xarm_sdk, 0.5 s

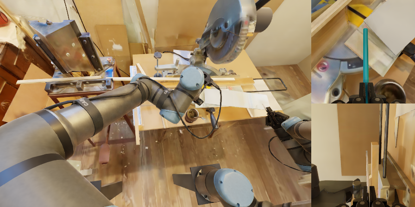R 318 -723 119, 99 12 0, 0 0 -100, 4. L 407 -274 168, 25 -36 -90, -82 -58 0, 7. Camera 78 -1 775, 46 -11 -88, -13 -99 5
right.set_servo_cartesian([318.2, -723.0, 118.8, -90.1, 0.1, -83.2])
right.set_gripper_position(35)
left.set_servo_cartesian([406.6, -273.7, 167.8, 179.9, -26.2, -54.8])
left.set_gripper_position(64)

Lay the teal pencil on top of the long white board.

right.set_servo_cartesian([395.8, -645.0, 104.0, -89.8, 0.4, -71.5])
right.set_gripper_position(5)
left.set_servo_cartesian([432.7, -353.4, 151.8, 179.9, -26.1, -68.0])
left.set_gripper_position(0)
